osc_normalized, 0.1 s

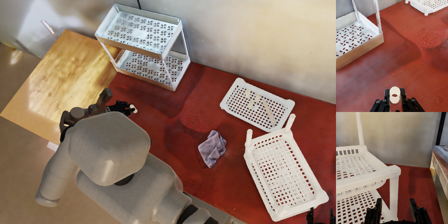R 282 -518 125, 91 40 -9, 41 -91 0, 52. L 264 351 91, 73 -42 -54, -50 -87 0, 18. Camera 0 -347 1240, 25 41 -88, 57 -80 -20

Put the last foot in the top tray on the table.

[0.000, 0.000, 0.000, 0.000, 0.000, 0.000, -0.48, 0.013, -0.006, -0.003, 0.000, 0.000, 0.000, 0.60]
